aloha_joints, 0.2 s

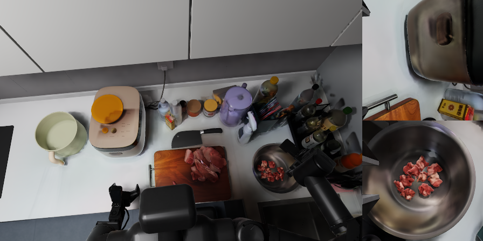R joints 85 -68 -70 -120 -17 61 61, 222 -574 198, 0 0 -100, 59 -81 0, 41. L joints 58 9 3 -142 4 27 -3, 256 229 110, 81 -12 -57, -15 -99 -1, 107. Camera 65 -45 1342, 38 -3 -93, -10 -99 -1
[1.010, 0.163, 0.051, -2.483, 0.072, 0.477, -0.052, 1.00, 1.485, -1.194, -1.226, -2.102, -0.299, 1.067, 1.061, 0.38]

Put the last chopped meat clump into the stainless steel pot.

done
